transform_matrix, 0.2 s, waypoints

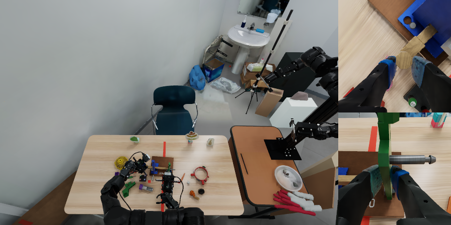R 343 -59 99, 96 -8 -25, -8 -100 2, 8. L 386 112 62, 32 -38 -87, -77 -64 -1, 18. Camera -68 -62 1273, 62 0 -78, -1 -100 -1
right matrix: 0.251 -0.079 0.965 0.343 -0.002 -0.997 -0.081 -0.059 0.968 0.018 -0.250 0.099; gripper: 0.008
left matrix: 0.550 -0.770 0.323 0.386 -0.669 -0.638 -0.382 0.112 0.500 -0.006 -0.866 0.062; gripper: 0.018

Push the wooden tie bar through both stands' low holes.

right matrix: 0.252 -0.085 0.964 0.344 -0.010 -0.996 -0.085 -0.059 0.968 0.012 -0.252 0.099; gripper: 0.000
left matrix: 0.548 -0.775 0.315 0.385 -0.676 -0.632 -0.379 0.104 0.493 -0.005 -0.870 0.062; gripper: 0.000
